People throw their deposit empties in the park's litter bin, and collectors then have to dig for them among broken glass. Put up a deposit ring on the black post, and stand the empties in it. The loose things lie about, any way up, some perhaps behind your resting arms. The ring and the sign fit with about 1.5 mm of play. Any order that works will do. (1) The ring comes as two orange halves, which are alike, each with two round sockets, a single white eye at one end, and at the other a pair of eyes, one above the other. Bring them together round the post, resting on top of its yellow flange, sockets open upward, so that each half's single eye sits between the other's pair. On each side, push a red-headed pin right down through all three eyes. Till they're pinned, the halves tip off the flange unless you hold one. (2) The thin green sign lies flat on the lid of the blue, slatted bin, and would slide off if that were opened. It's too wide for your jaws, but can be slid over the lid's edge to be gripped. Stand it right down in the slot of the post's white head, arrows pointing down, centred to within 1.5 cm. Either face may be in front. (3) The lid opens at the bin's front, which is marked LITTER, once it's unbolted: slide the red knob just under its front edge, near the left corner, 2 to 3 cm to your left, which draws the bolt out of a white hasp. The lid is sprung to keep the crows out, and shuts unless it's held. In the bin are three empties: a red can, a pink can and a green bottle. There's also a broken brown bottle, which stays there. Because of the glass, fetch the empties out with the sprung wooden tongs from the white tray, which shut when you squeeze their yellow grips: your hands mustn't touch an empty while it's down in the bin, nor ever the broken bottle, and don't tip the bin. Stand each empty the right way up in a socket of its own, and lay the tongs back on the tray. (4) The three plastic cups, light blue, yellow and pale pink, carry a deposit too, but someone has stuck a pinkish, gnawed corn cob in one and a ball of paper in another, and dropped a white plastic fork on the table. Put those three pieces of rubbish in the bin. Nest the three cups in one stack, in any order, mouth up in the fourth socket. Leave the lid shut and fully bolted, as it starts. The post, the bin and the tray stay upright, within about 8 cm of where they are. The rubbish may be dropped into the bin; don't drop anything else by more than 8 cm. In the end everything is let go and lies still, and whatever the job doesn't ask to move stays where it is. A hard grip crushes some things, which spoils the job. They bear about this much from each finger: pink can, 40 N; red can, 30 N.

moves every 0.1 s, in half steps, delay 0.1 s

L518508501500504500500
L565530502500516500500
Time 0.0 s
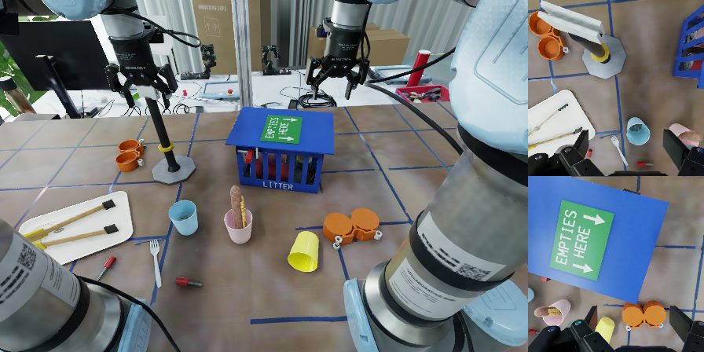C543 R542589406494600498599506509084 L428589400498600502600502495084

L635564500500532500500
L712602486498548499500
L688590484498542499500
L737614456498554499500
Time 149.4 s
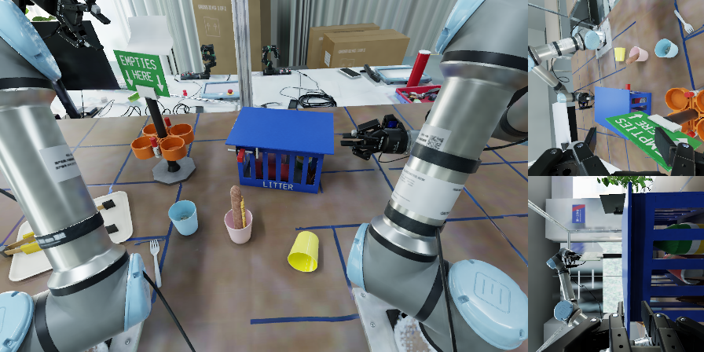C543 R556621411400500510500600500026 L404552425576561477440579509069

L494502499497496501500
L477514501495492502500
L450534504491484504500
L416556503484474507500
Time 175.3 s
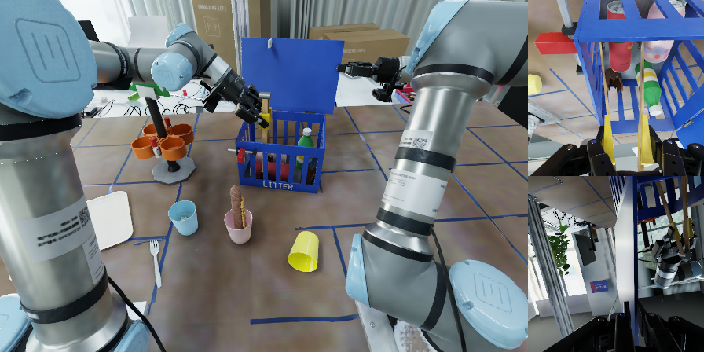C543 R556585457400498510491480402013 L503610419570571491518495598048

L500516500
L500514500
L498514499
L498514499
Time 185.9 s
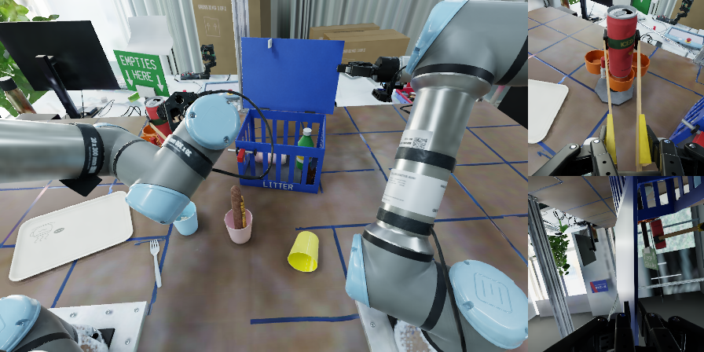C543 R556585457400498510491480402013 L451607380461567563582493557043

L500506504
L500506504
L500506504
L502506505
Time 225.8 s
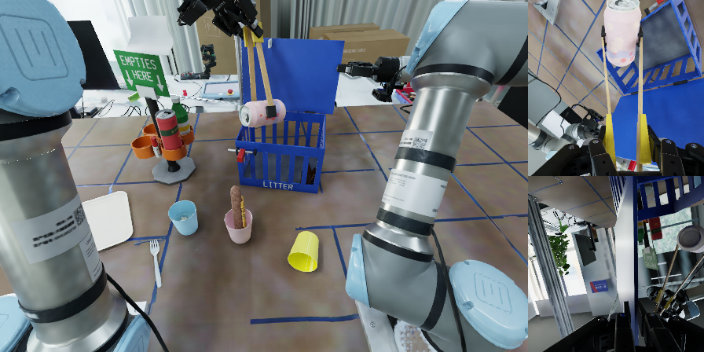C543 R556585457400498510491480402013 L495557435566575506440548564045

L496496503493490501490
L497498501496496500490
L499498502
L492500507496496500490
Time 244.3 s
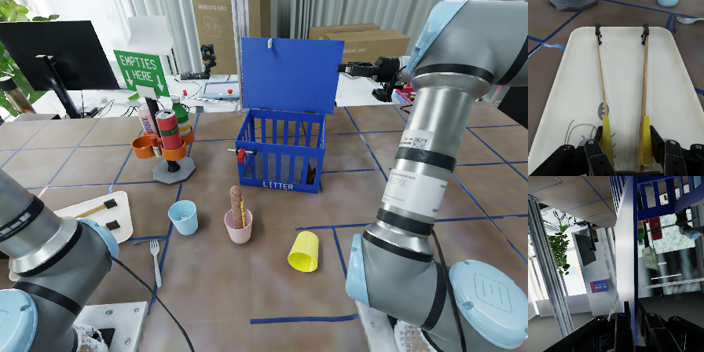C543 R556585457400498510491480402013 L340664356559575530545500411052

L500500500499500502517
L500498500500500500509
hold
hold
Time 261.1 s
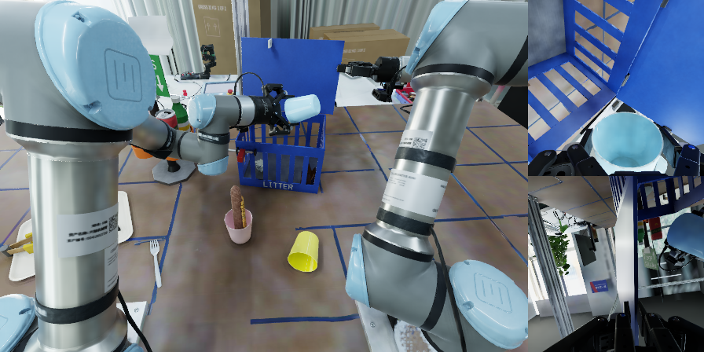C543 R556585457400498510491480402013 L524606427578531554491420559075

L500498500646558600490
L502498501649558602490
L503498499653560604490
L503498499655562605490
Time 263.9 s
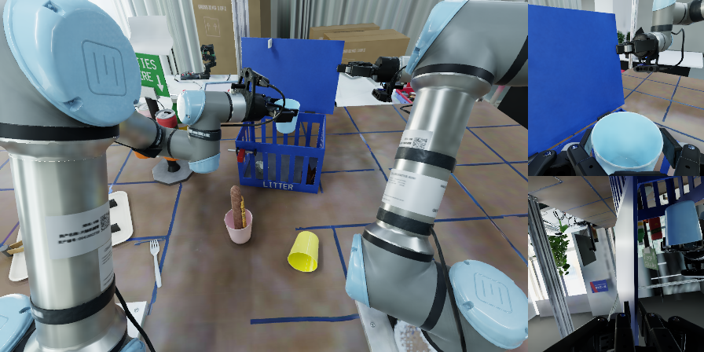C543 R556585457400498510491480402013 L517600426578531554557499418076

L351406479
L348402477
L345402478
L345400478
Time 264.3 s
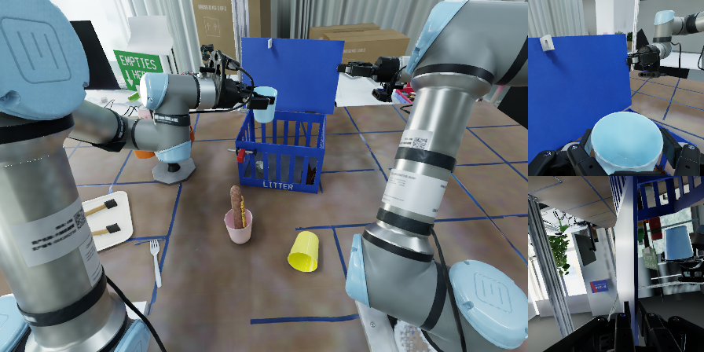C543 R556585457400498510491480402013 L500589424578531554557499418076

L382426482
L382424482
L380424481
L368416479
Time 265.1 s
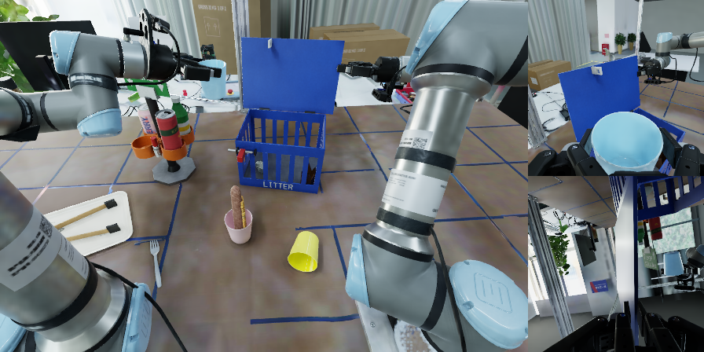C543 R556585457400498510491480402013 L467568419578531554557499418076

L383420483
L379420483
L367412480
L356404479
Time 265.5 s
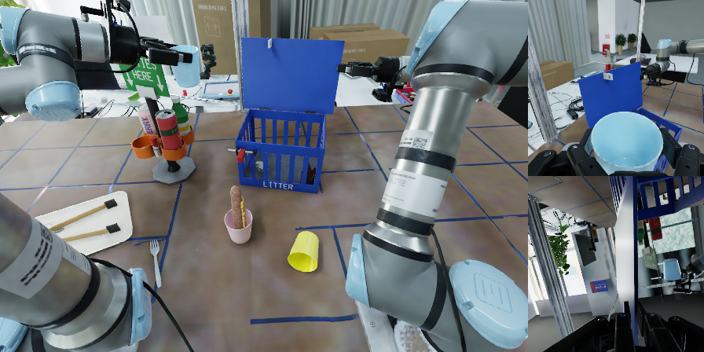C543 R556585457400498510491480402013 L452558417578531554557499418076

L352400477
L353400475
L370410478
L388420479
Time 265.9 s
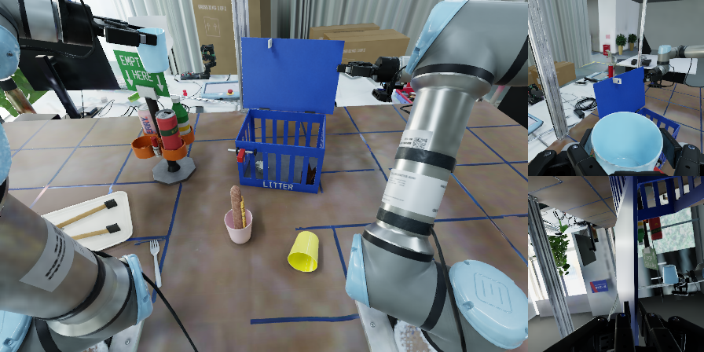C543 R556585457400498510491480402013 L435548415578532553557499418076

L420440483
L450460488
L472478493
L485490498
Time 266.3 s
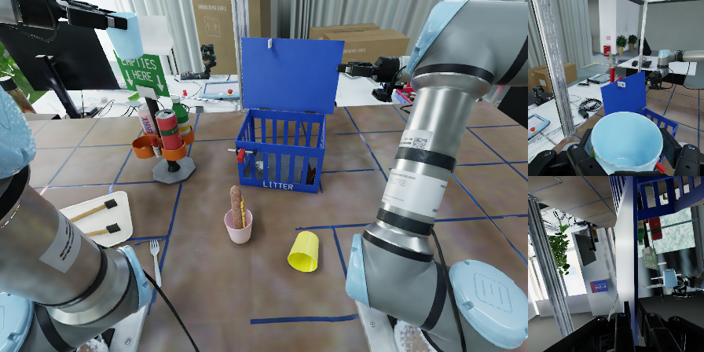C543 R556585457400498510491480402013 L425540413578531554557499418076

L491496500
L495498502
hold
hold
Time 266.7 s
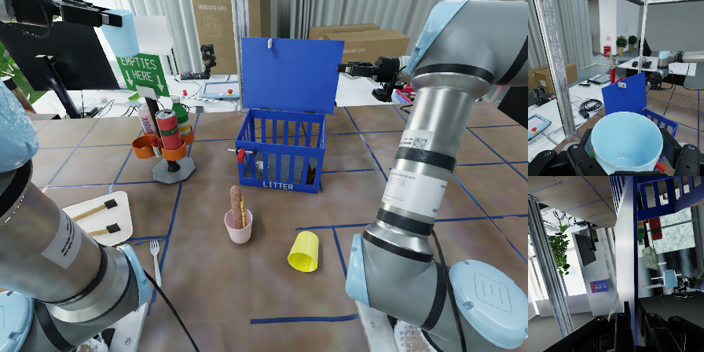C543 R556585457400498510491480402013 L423539413578531554557499418076

hold
hold
hold
hold
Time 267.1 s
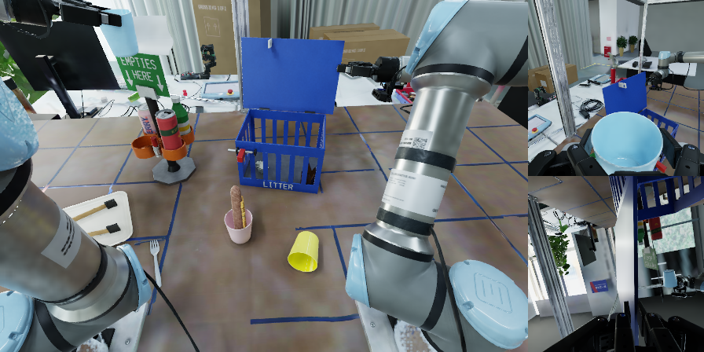C543 R556585457400498510491480402013 L423539413578531554557500418076

L503502499
hold
L493516505
L468558521499504502490
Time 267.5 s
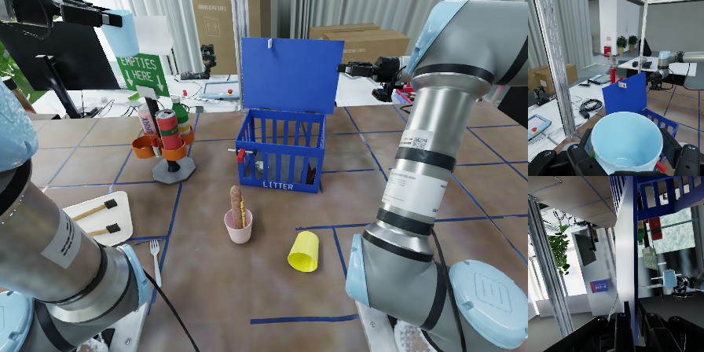C543 R556585457400498510491480402013 L423539413578531554557499418076

L434618541499506502490
L400688556497508501490
L377748560497512501490
L399708545498510499490
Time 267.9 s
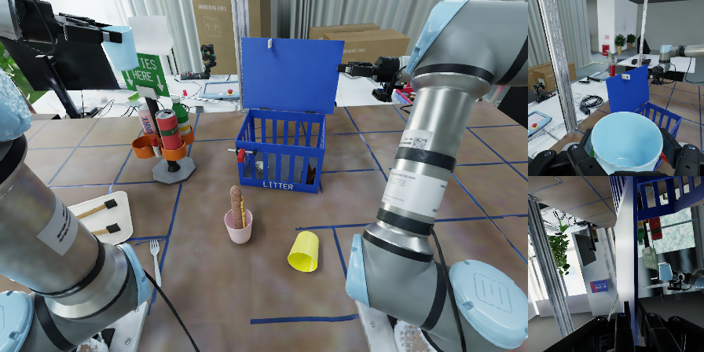C543 R556585457400498510491480402013 L417551417579532552555499416076

L397734532499512497490
L403744517500512496490
L427696507500510496490
L433700497501510494490
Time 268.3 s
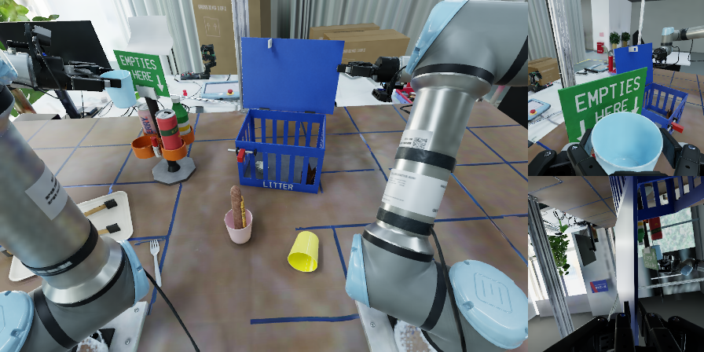C543 R556585457400498510491480402013 L404579422582531548551499414076

L447680489501510494490
L458650486501508494490
L471606486503506495490
L483564490
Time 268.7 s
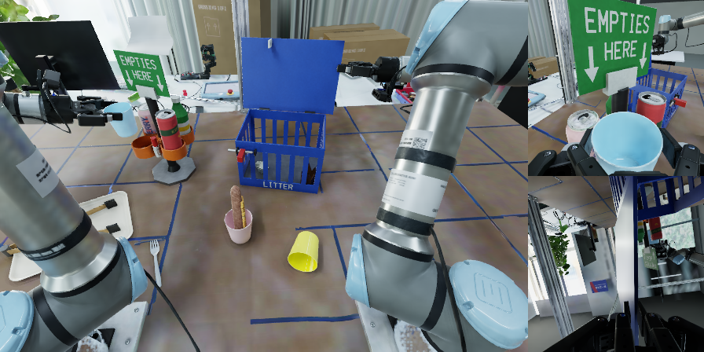C543 R556585457400498510491480402013 L397601422585529545547498412076

L490534494
L495516497
L497508498
L497504498
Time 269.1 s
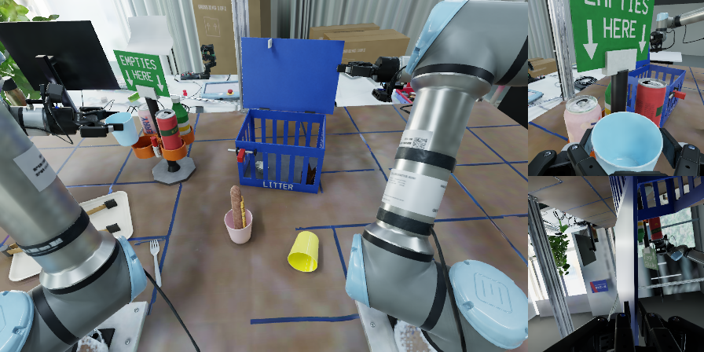C543 R556585457400498510491480402013 L396607421586528544546498411076

hold
hold
hold
hold
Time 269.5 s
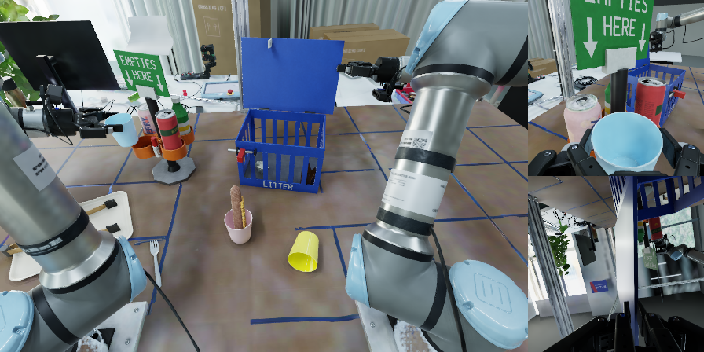C543 R556585457400498510491480402013 L396608421586527544546498411076

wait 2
L506500506
L513502510
L518504512500502500490
L524506514
L527508513
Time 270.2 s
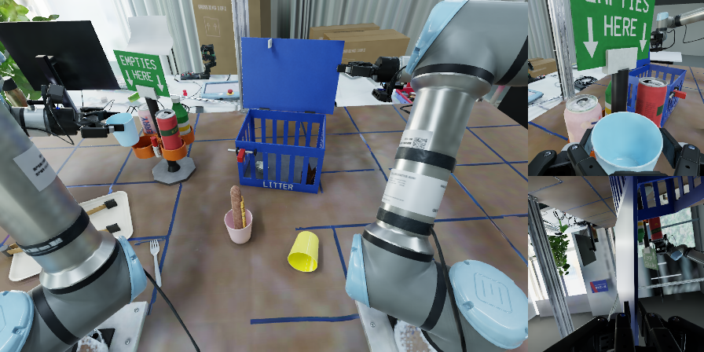C543 R556585457400498510491480402013 L397608421586528544546498411076

L527508513500504500490
L527508513
L528508516
L526508515
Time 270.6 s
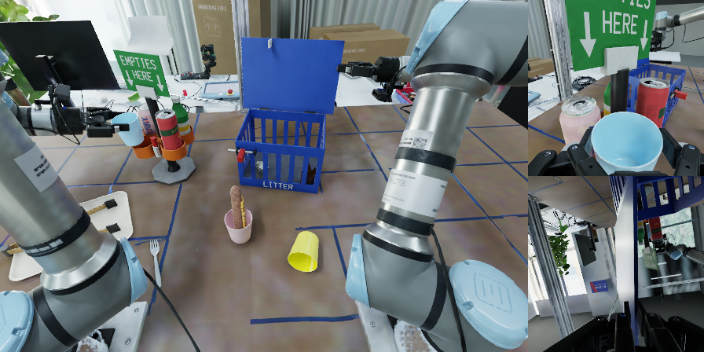C543 R556585457400498510491480402013 L400609423586528543545498411076

L526510515498502499490
L526514515
L521514512
L516518509
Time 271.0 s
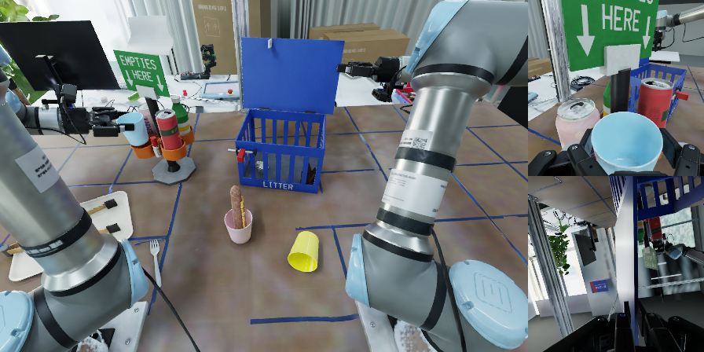C543 R556585457400498510491480402013 L402610425587528542544498410076

L511520504
L508522502
L506522501
L504522500
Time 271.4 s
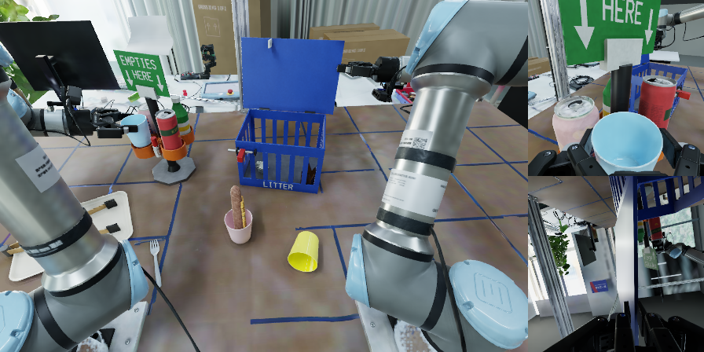C543 R556585457400498510491480402013 L404612425587528542544497410076

L504522500
L503520499
L503518499
L502516501
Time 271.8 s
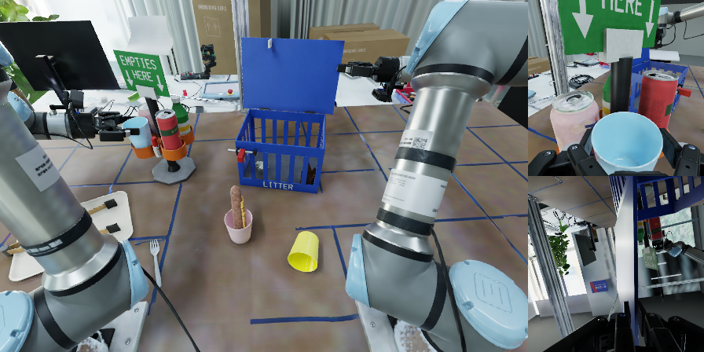C543 R556585457400498510491480402013 L404614425587528542544497410076

L502516501
L502514501
L502512501
L503512499
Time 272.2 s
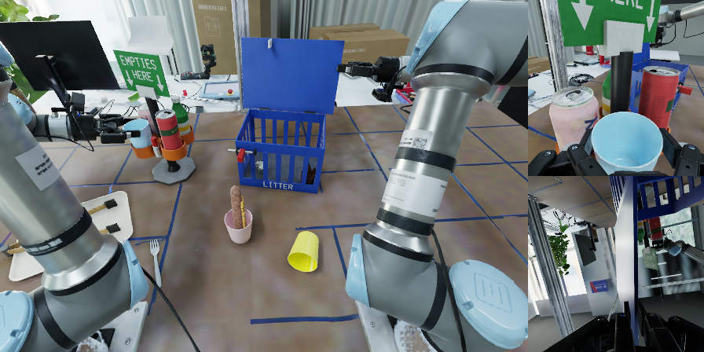C543 R556585457400498510491480402013 L404616425587528542544497410076

L503510499
L504510500
L503508499
L503508499
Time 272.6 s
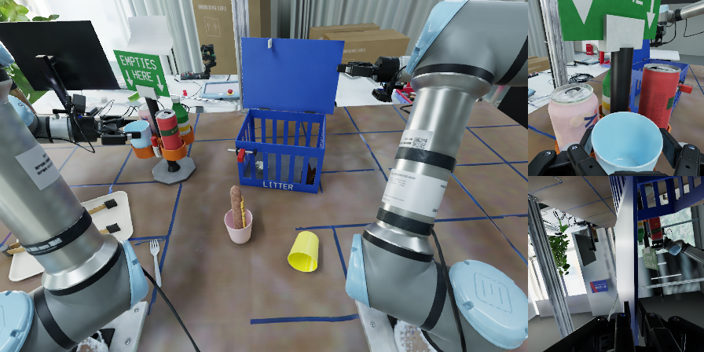C543 R556585457400498510491480402013 L404617425587528542544497410076

L502508501
L502510501
L502510501
L503510499
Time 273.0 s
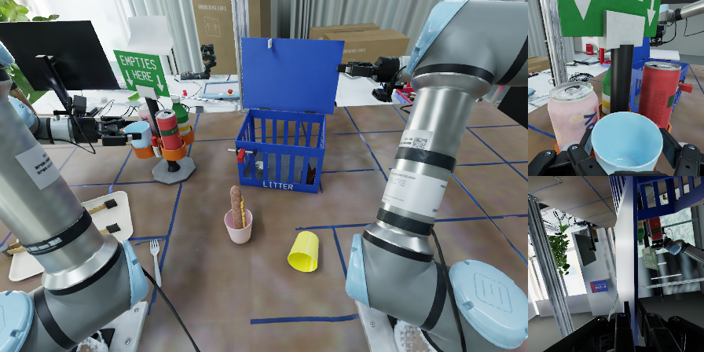C543 R556585457400498510491480402013 L404618425587528541544497410076

L503510499
L503508499
L503506499
L502504501
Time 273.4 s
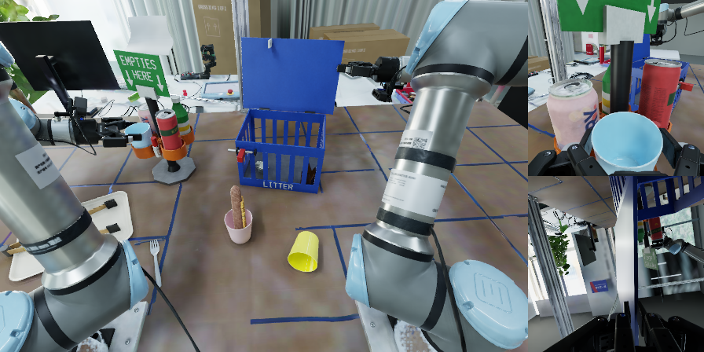C543 R556585457400498510491480402013 L404619425587528541544497410076

L502504501
hold
hold
hold
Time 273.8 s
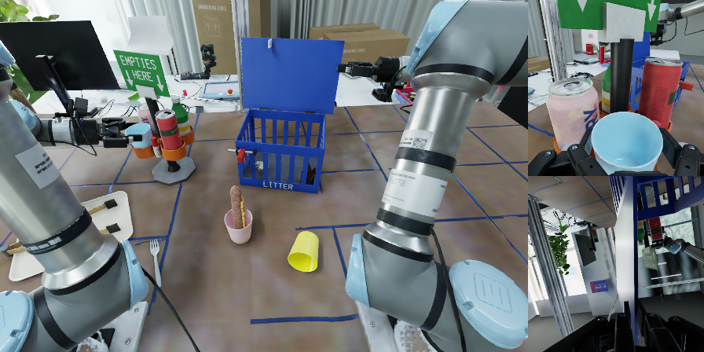C543 R556585457400498510491480402013 L404620425587528541544497410076

hold
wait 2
L500500500500502500514
L500500500500502500509
L500498500500502500509
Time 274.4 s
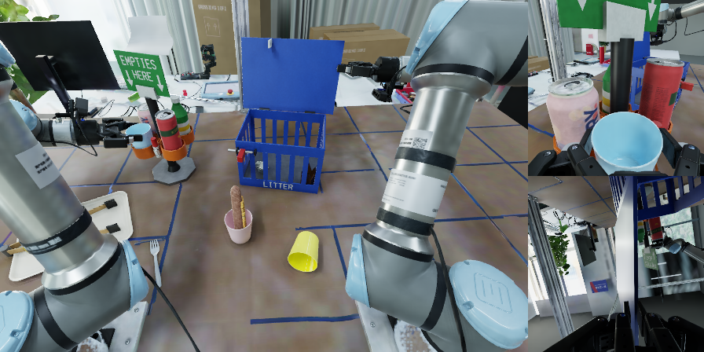C543 R556585457400498510491480402013 L404620425587527541544497410076

L500498500502502501509
L500498500502500501509
hold
hold
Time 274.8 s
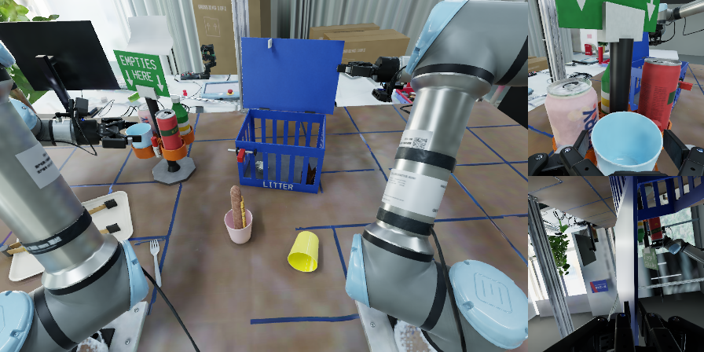C543 R556585457400498510491480402013 L404620425587527541543497410084

hold
hold
hold
hold
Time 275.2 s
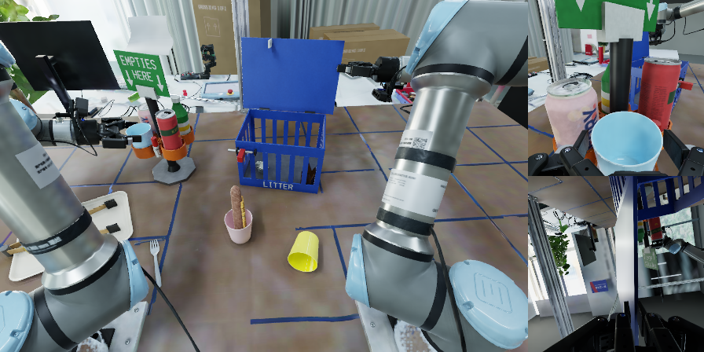C543 R556585457400498510491480402013 L404620425587528541543498410084

hold
L486488492
L473474487
L459450463499506502500
L449428444501512507500
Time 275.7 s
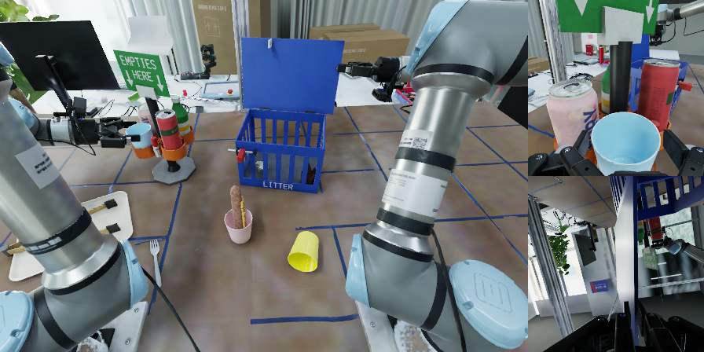C543 R556585457400498510491480402013 L403618425587527541544498410084

L464416413502524513460
L483410392504534518460
L496418392504536518460
L506430400504534518490
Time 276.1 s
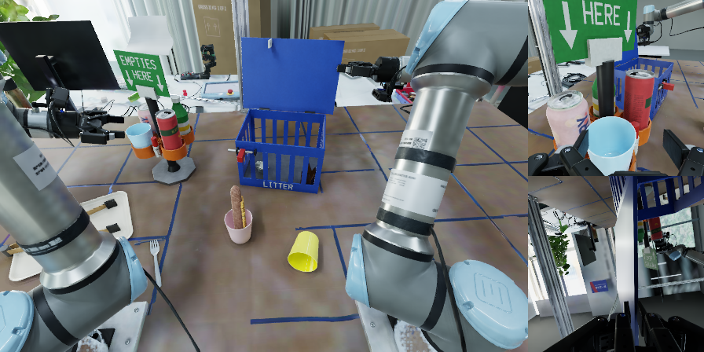C543 R556585457400498510491480402013 L399609416589531534536500407080

L506450428502524513460
L506468453502516508470
L503482474503510504485
L501492487501504503486
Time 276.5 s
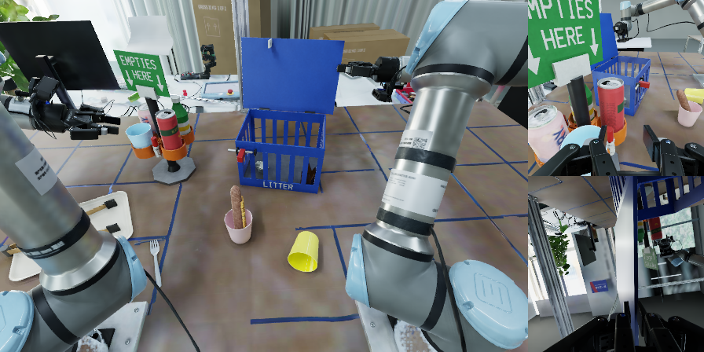C543 R556585457400498510491480402013 L399603406590536525526503403042

L501496494502502501490
hold
hold
hold
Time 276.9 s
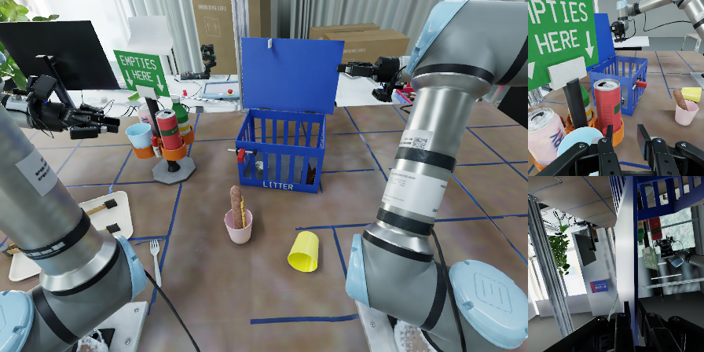C543 R556585457400498510491480402013 L400602405590537524524504403030

hold
L509510491499506502500
L535536469502520508500
L574574434504542518500
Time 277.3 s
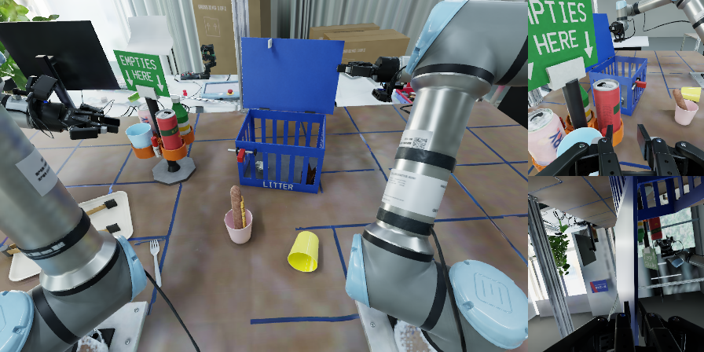C543 R556585457400498510491480402013 L400602405590537523523504403030

L610618390508568530500
L635658344513594539500
L609632366512580532500
L607652337514596537500
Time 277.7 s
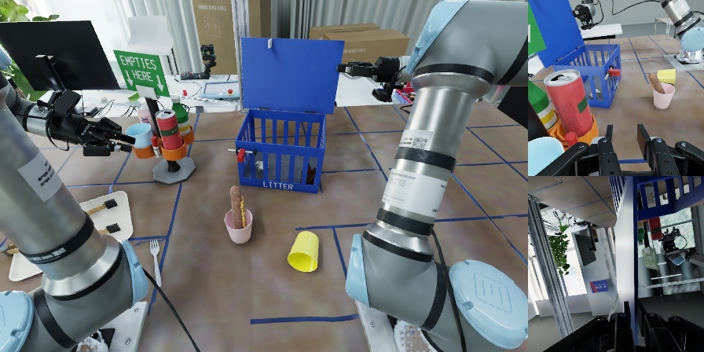C543 R556585457400498510491480402013 L411614393589546502499508400030

L592664315515608538500
L569632348512588532500
L552644330514600536500
L532644323516608537500
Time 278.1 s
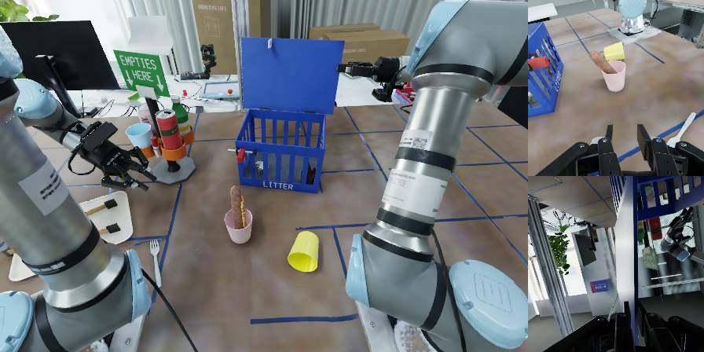C543 R556585457400498510491480402013 L423632373576559472458510410030

L515646318517616539500
L495636328516614537500
L483614355514602533500
L479584394510578524500
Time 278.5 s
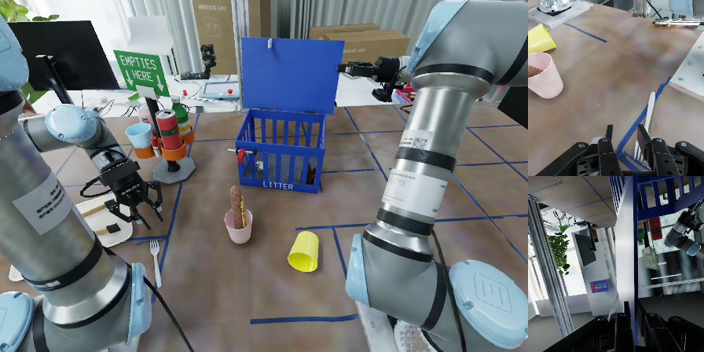C543 R556585457400498510491480402013 L426649352546571448421506438030

L482552433506550517500
L488530464504530509500
L494514483502514505500
L498508492501508503500
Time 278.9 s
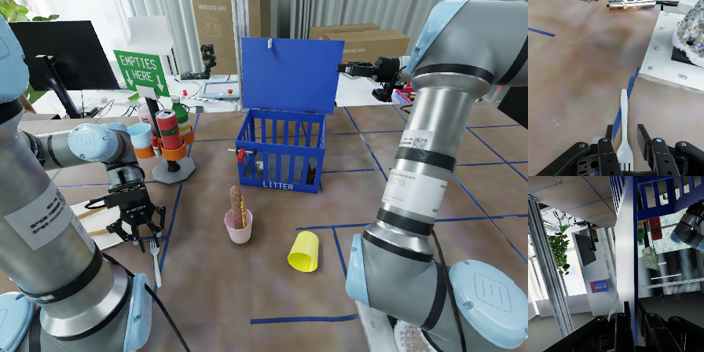C543 R556585457400498510491480402013 L424657342526576440408501461030

L499504497
hold
hold
hold
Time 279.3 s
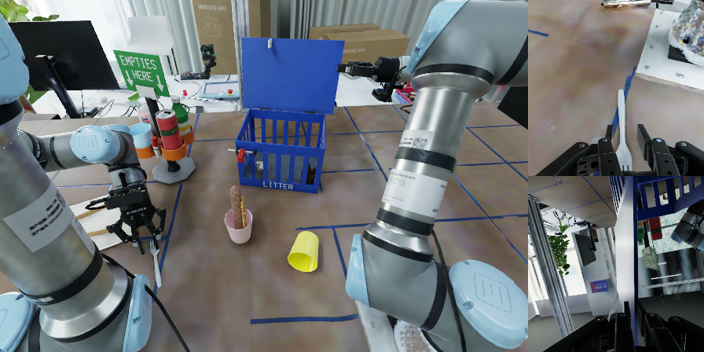C543 R556585457400498510491480402013 L424658341524576440407500463030

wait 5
L502504501
L503510499
L501514498
L501518498
L502518497
L502518497
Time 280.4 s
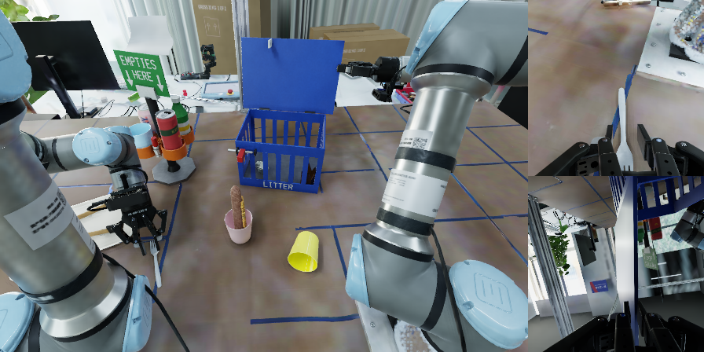C543 R556585457400498510491480402013 L424659341524576440407500463030

L502516497
L502514497
L502514497
L502512497
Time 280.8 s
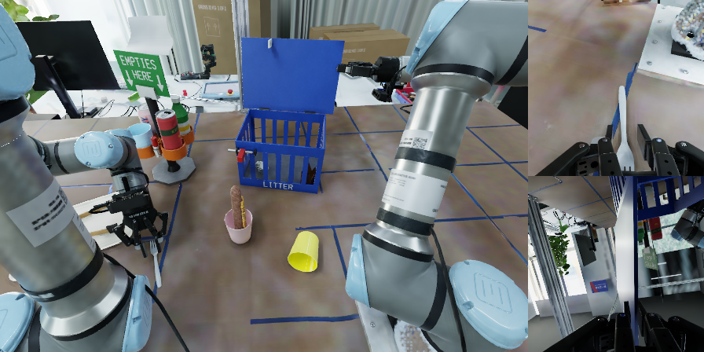C543 R556585457400498510491480402013 L424661341524576440407500463030

L502510497
L501510498
L501510498
L499510497
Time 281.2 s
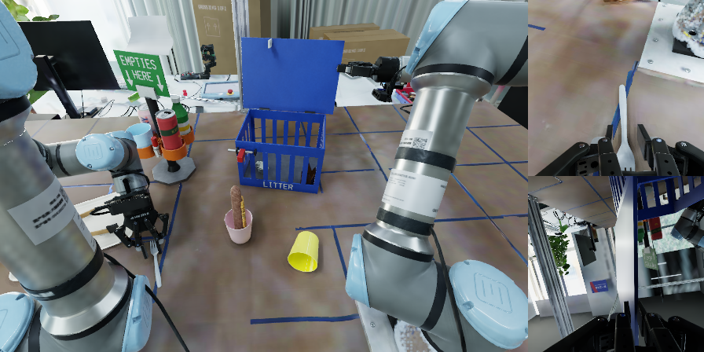C543 R556585457400498510491480402013 L424663341524576440407500463030

L499508497
L500508496
L501508498
L501508498
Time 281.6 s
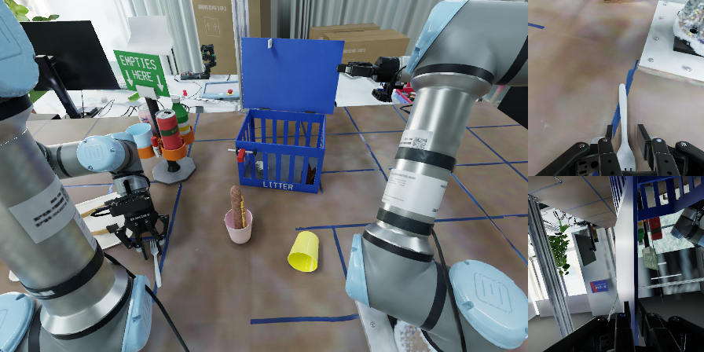C543 R556585457400498510491480402013 L424664340524576440407500463030

L501508498
L501510498
L502510497
L502508497
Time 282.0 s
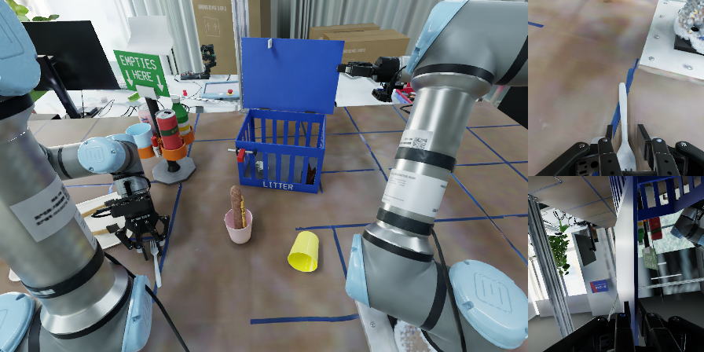C543 R556585457400498510491480402013 L424665340524576440407500463030

L501504498
L501502498500498500470
L501502498500498500470
L499500497500498500470
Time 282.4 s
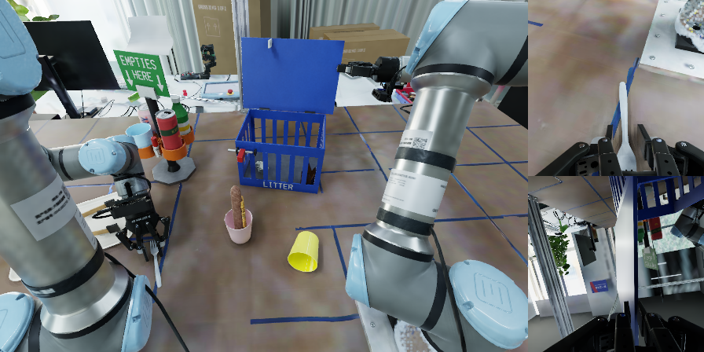C543 R556585457400498510491480402013 L424665340524576440407500463030

hold
L498500499500500500479
L499500502500500500494
L499500502500500500494
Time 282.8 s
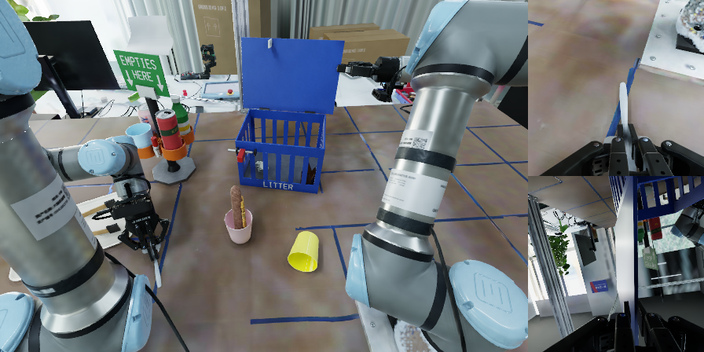C543 R556585457400498510491480402013 L424665340524576440407500462007

L499500502500500500494
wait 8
L502478501
L503456504
L518424529505492503494
L533400551509486508494
L552386579515478511494
L565380601517472514494
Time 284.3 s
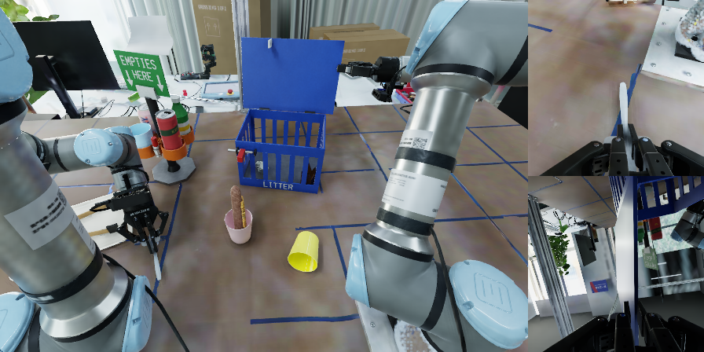C543 R556585457400498510491480402013 L426658343525577442408499460007

L574378613519466515494
L559406590514474512494
L563406592515472511494
L564404598515472511494
